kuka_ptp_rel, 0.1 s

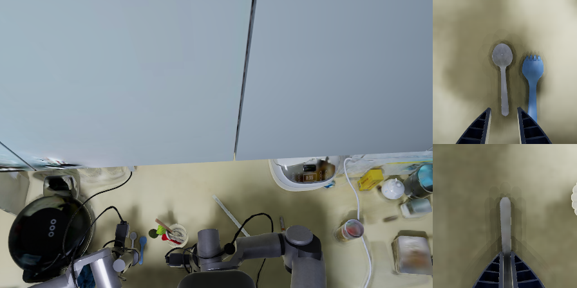R joints -59 -28 74 -111 128 -77 96, 227 45 25, 0 26 -97, 100 -6 -2, 7. L joints -25 85 -53 -136 38 62 22, 287 281 60, 34 -2 -94, -5 -100 0, 26. Camera 70 -25 1315, 46 -3 -89, -6 -100 0

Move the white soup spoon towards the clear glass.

R: PTP_REL {A1 -0.52, A2 1.88, A3 0.88, A4 0.63, A5 0.00, A6 -0.11, A7 -2.42}
R: GRIP(0.0)
L: GRIP(25.8)
